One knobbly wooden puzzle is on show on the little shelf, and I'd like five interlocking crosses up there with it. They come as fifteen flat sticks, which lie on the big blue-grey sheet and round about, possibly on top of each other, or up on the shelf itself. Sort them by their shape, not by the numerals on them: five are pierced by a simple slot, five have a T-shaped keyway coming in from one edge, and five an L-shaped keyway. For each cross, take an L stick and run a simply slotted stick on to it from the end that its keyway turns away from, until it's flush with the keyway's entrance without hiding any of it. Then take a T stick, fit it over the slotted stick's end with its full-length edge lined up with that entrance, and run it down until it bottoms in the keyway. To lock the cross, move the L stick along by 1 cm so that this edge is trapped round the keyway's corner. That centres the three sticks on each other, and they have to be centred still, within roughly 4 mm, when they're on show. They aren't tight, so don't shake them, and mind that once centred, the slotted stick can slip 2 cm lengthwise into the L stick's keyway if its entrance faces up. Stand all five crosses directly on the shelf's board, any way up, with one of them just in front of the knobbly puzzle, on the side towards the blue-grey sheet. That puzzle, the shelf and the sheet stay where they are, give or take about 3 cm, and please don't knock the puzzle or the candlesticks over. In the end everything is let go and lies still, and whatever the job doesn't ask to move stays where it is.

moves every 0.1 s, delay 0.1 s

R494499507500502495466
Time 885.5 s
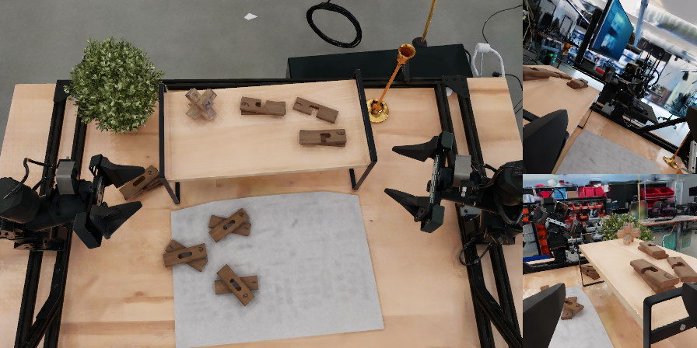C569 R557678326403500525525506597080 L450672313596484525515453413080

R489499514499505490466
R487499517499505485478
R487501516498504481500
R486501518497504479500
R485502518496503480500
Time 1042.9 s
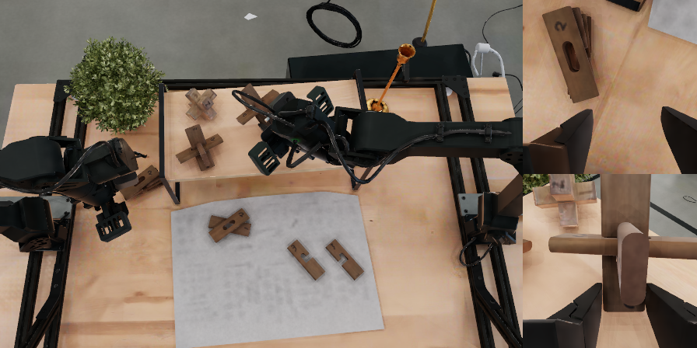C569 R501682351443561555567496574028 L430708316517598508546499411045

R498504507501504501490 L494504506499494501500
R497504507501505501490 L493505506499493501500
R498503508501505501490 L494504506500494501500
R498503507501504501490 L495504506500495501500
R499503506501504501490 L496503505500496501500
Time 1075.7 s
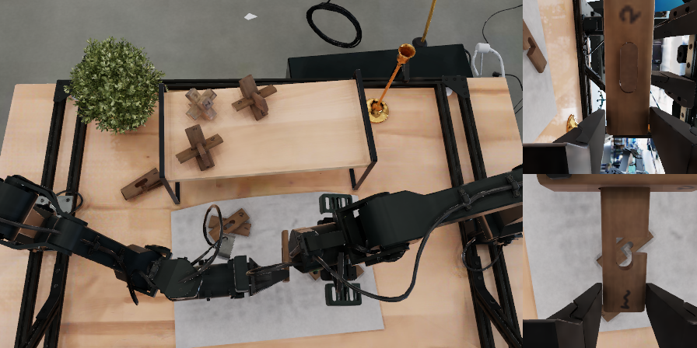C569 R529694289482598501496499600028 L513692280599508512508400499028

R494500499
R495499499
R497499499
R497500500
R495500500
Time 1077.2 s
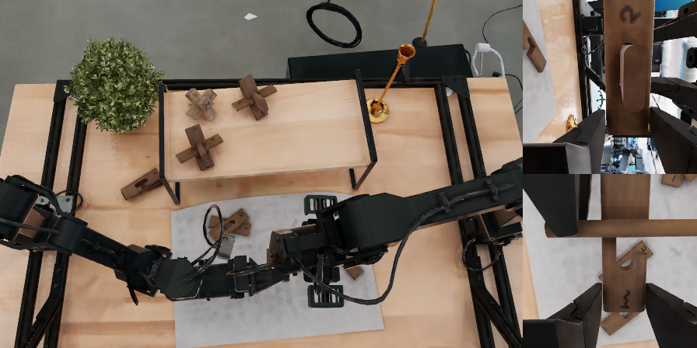C569 R522693288482598501496498600028 L513692280599508512508400499028

hold
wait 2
L500501500499500500518
L500501500499500500519
L500500500500500500516
hold
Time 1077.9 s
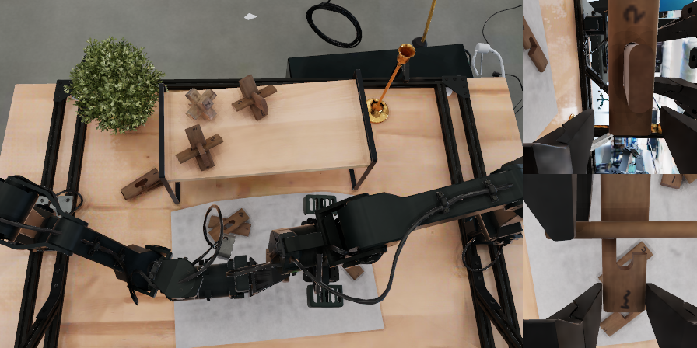C569 R522693288482598501496499600028 L513692280599508512509400499044

hold
hold
hold
L494500499
L488500499
L487499498
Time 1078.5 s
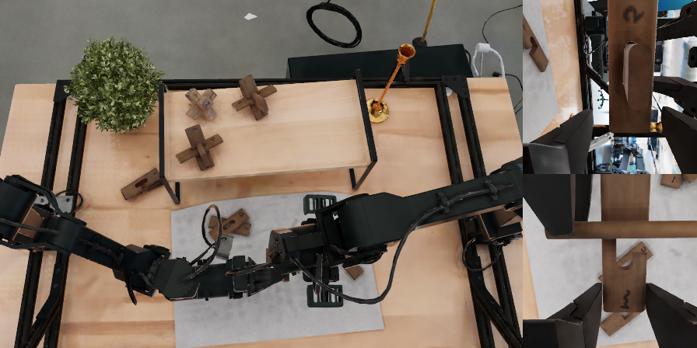C569 R522693288482598501496499600028 L511692280599509512509400499045

L487499499
L486499499
L485500498
L485499498
L485499499
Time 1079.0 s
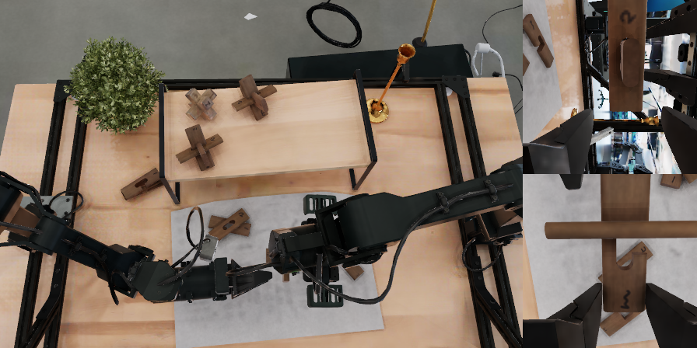C569 R522693288482598501496499600028 L505692279599508512509400499045

R501500501501497500490 L486500502500500501500
R502501501502495500490 L486502505501501503500
R503502502502494500490 L487503507502502504500
R502501502502495500490 L487503506502502504500
R502501502502495500490 L487503506502502504500
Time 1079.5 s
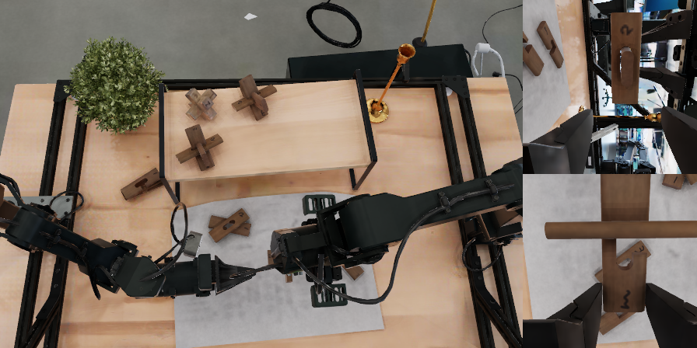C569 R523694289482598502490497599028 L497692280599512511512401498045

R502501501502496500490 L489502505501501503500
R502501501503495500490 L490503506503501505500
R502501501503493500490 L488502507504502507500
R503501502503492500490 L487504507505503508500
R503501502503492500490 L487504506506503507500
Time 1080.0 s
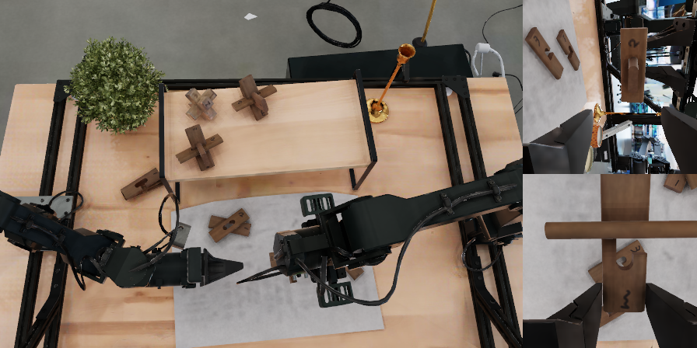C569 R524694289482598504480493598028 L491693283597521509521403493045

R502501501503495501490 L491503505504502505500
R502501501503495501490 L491502505505502505500
R503500501504493501490 L489503506508503506500
R503501502504491500490 L487504507510504507500
R502501502503492500490 L490504506507503506500
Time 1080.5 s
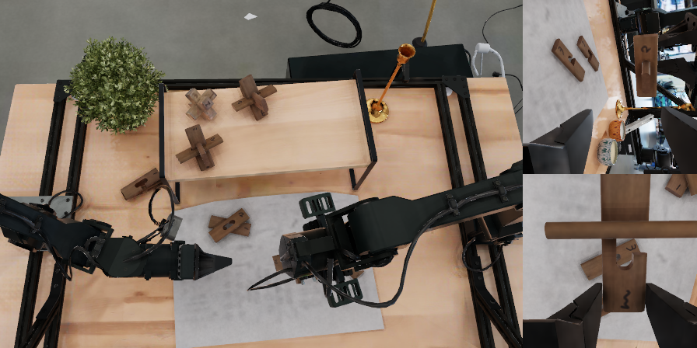C569 R525695290481598507469487594028 L486694286595530507531407482045

R503501502503493501490 L491503505507503505500
R504501502504492501490 L489503506508503506500
R503501502504491501490 L487504508509504507500
R503501502503493500490 L490504506507503506500
R503501502503493501490 L490504506507503505500
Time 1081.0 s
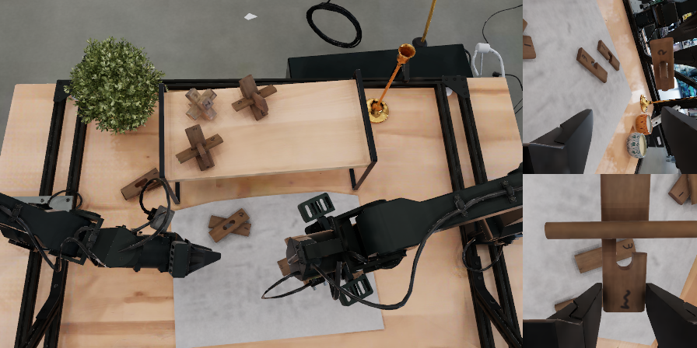C569 R527696291478597509456482588028 L480696289591540506540414468045

R504500503504492501490 L489503507508503506500
R504501502504492501490 L488504508508504507500
R503501501503493501490 L489504506507504506500
R503501502503493502490 L489503506507503505500
R503500502503492502490 L489503507507503506500
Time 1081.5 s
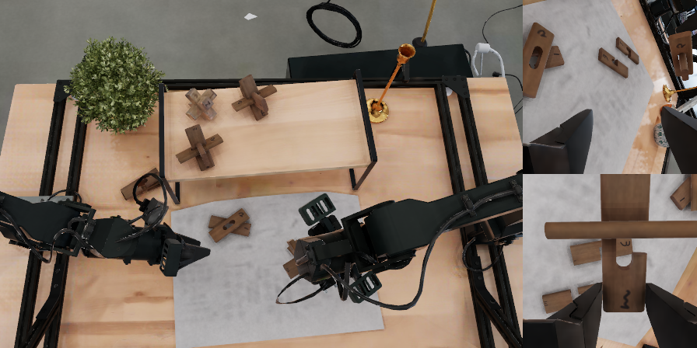C569 R529696292475596511446477581028 L475698292587549506546423456045

R503500502503492502490 L488504508507503507500
R503501502503492501490 L488503509507504506500
R502501501502495501490 L493502505504503503500
R502500502502496501490 L493502505504502504500
R503500502503495502490 L490503506505502505500
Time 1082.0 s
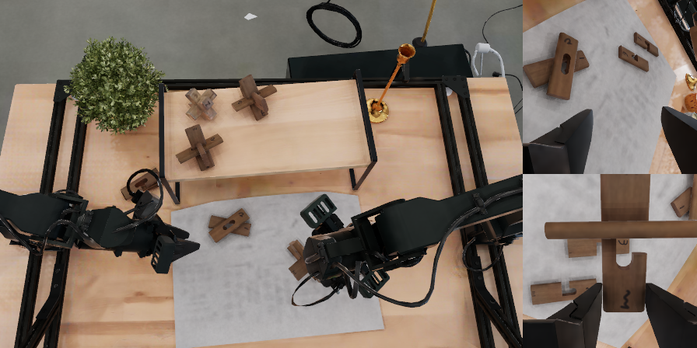C569 R530696293472595512437472572028 L469699296583556506550432446045

R504500502503493502490 L488503508506503507500
R503500501503492502490 L488503508506504507500
R502500501502495501490 L491502506504503505500
R502500501502495501490 L491503506504502504500
R503500501502494502490 L490503507504503505500
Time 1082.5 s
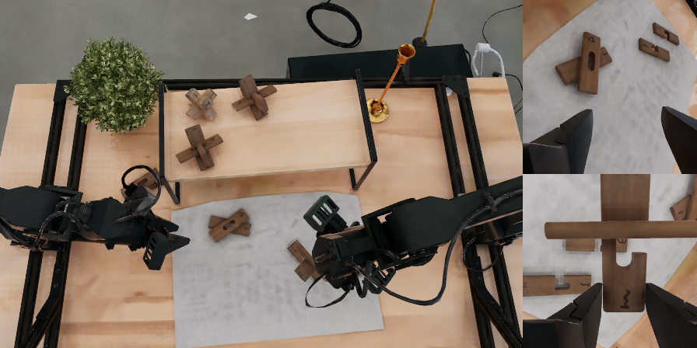C569 R531697294468594512431468564028 L464701299576564507554442439045

R503501501502493502490 L488504508505503507500
R503501502502493502490 L488503508505503507500
R503500501502494502490 L490503507504503506500
R503500501502495502490 L490503508504503505500
R503500502502494502490 L489503507504503506500
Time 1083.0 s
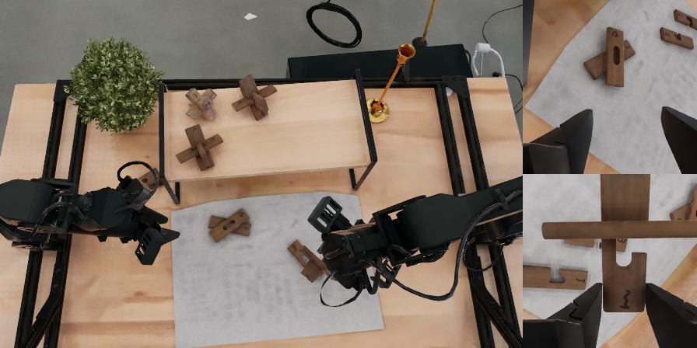C569 R533697295463592511425463555028 L458702303569572509557453432045

R502500501502494502490 L488504508503502507500
R503500501502494502490 L488504509503502507500
R503501501502494502490 L488504508503503506500
R502501502502496501490 L493502505503502504500
R501500501501496501490 L493502505502502504500
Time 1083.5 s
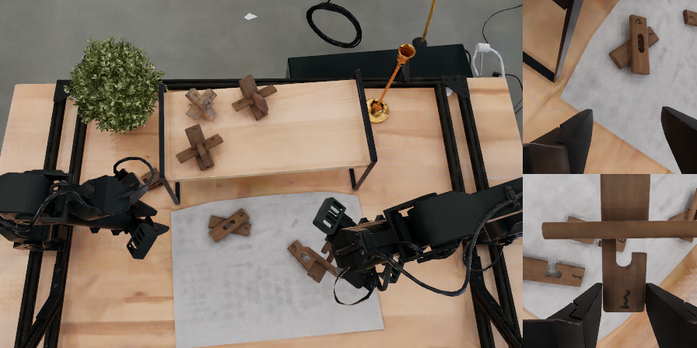C569 R534697295459591510421459546028 L452704306561578509558463428045

R502499501501495502490 L491503507502501505500
R502500501501494502490 L488504509502501507500
R503500501502494502490 L488504508501502507500
R503500501502495502490 L488504509501502507500
R502500500501495502490 L490503507502502506500
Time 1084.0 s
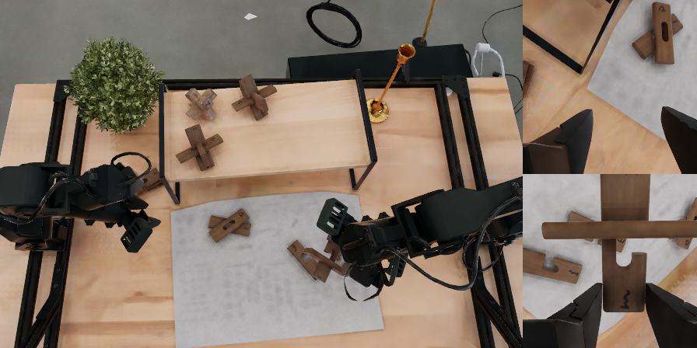C569 R535697296456589509419456538028 L447706310553584510560471426045

R502500501501495502490 L490504507502502506500
R502500501501495502490 L490504507501502506500
R502500501501494502490 L488505509501501507500
R503500501501494502490 L488504509501501507500
R503500501501494502490 L488505509502502508500
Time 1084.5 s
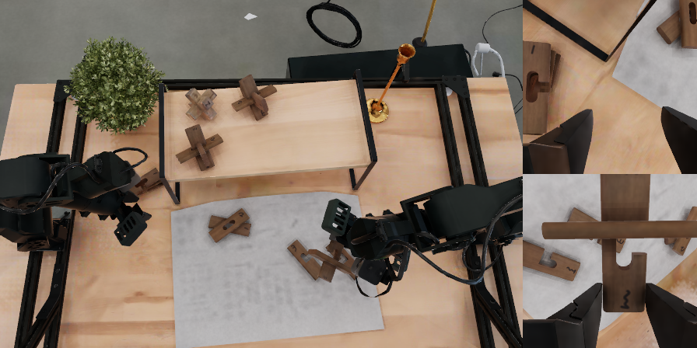C569 R536697297452588506417453530028 L441708313544589510561479424045

R502501501501496502490 L491504507501502506500
R501500501501495502490 L491503507501502506500
R502500500501494502490 L490504508501501507500
R503500501502494503490 L489505509501502508500
R503500501502494503490 L489504509501502508500
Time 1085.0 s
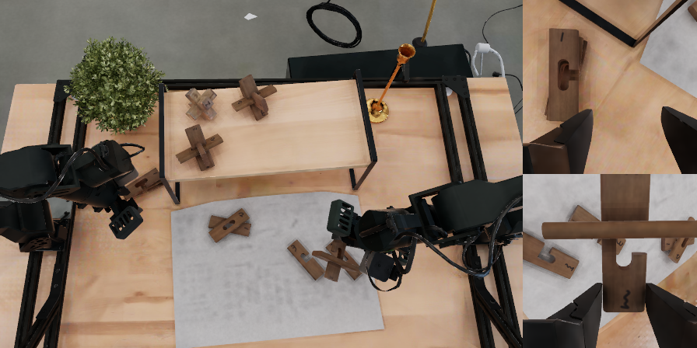C569 R537697297449586503417449521028 L436710317533594510561487422045

R502500501501494502490 L489504508501502508500
R502500501501494502490 L490504507501502507500
R502499500501494502490 L491503508500502506500
R502500500500495502490 L493503507499502506500
R501500501500496502490 L493503506499502505500
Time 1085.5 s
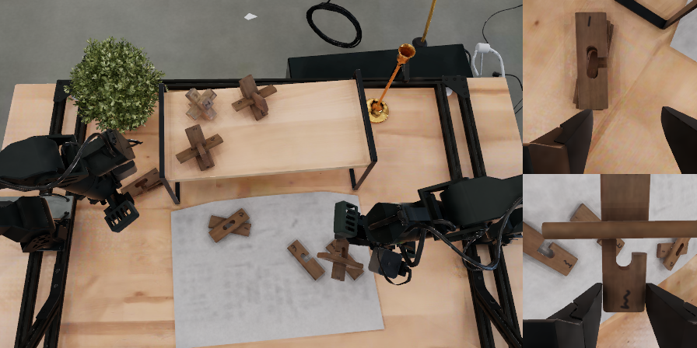C569 R538697298445584499417446512028 L431712321522597510559495420045

R501500501500496502490 L494503505500502504500
R502500500501496502490 L495502505500502504500
R501499500501497502490 L495502504499502504500
R501500500500497501490 L495502504499501504500
L497501502
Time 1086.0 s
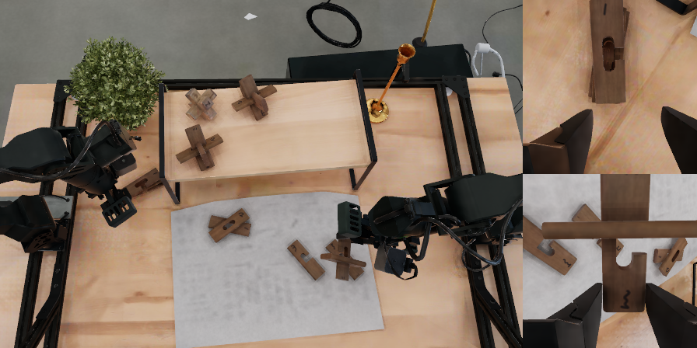C569 R539697298443582495418443507028 L428713323515599507557498418045

R501500500 L498501502
R501499500500498501490 L498501503500499501500
R502499501501497502490 L497502503
R502500501501497501490 L497502503
R502500500500497501490 L496502503500499501500
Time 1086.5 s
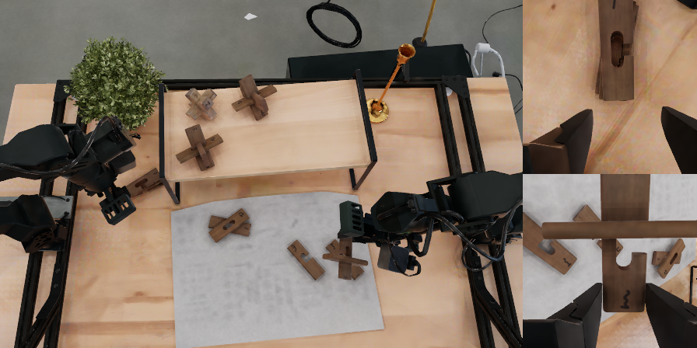C569 R540697298442581494419442504028 L426714324512599507558498418045

R502500500500497501490 L496502503
R502500501500497501490 L497502503500499501500
R501500501500497502490 L497502503
R502500501500497502490 L497502503500499501500
R502499500501497501490 L496502504500499501500
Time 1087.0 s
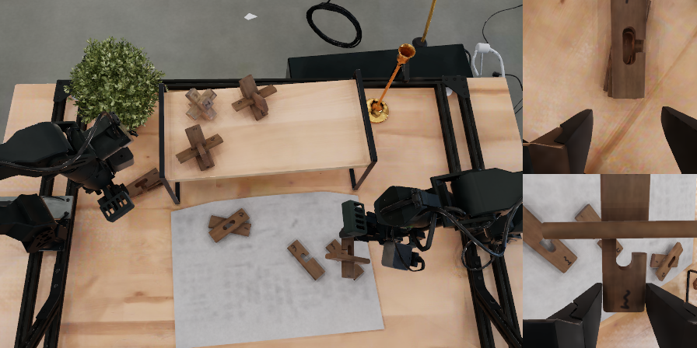C569 R540697299441580491420440501028 L425715326511599507559499420045

R502499501501497501490 L497502503499499501500
L498501501
hold
hold
hold
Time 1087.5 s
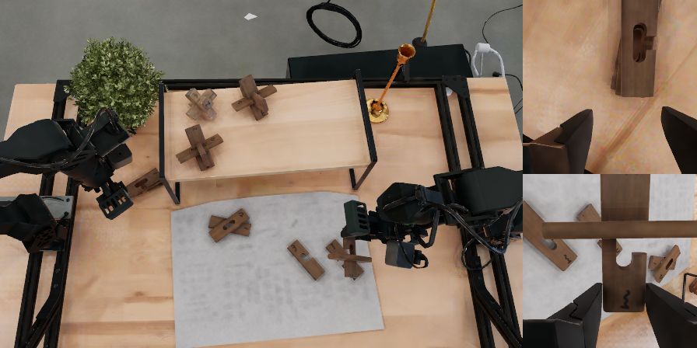C569 R541697299440579490420439497028 L423716327510599506560499420045

hold
L500505500
L499511499501501500500
L499513498
L499511499
L499508499
L503505500
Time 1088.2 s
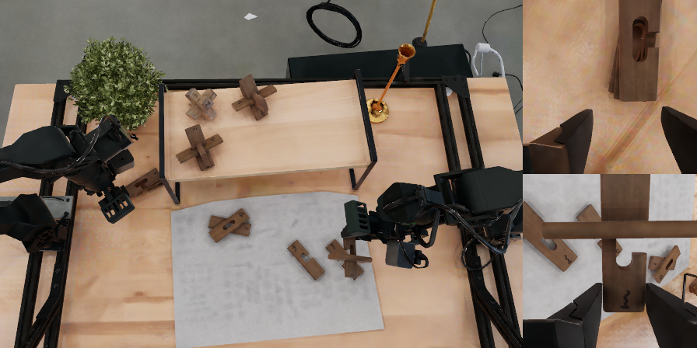C569 R541697299440579490420439497028 L423720326510599507559499419045

L506502500
L507501500
L506501500
L506501501
L506500501
